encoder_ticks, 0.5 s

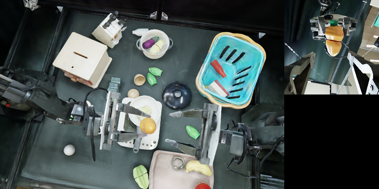R joints 19 -15 63 21 -59 -29, -67 -78 251, -3 99 13, -97 0 -26, 57. L joints -15 1 45 -21 -47 29, -67 -11 224, -1 -100 -2, 97 -1 25, 39. Camera -116 -11 714, 26 4 -96, 15 -99 0
2265,1877,2762,2283,1380,1721,57,1880,2058,2561,1811,1515,2378,39

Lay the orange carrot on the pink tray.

2265,1877,2762,2283,1380,1721,58,1885,2060,2547,1803,1512,2388,31
